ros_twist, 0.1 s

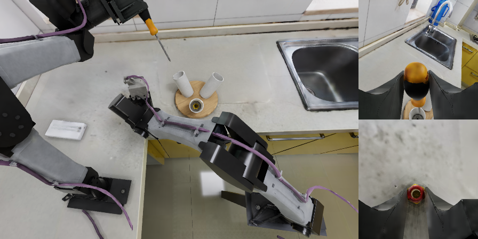R 341 209 22, 84 24 -50, 27 -96 -1, 23. L 493 174 327, 55 -82 16, -80 -45 41, 32. Camera 47 9 555, 40 8 -91, 10 -99 -5

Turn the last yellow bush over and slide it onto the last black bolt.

right_twist: {linear: {x: 0.017, y: -0.057, z: 0.069}, angular: {x: 0.01, y: 0.14, z: -0.07}}
right_gripper: {position: 0.000}
left_twist: {linear: {x: 0.000, y: 0.000, z: 0.000}, angular: {x: 0.00, y: 0.00, z: 0.00}}
left_gripper: {position: 0.000}
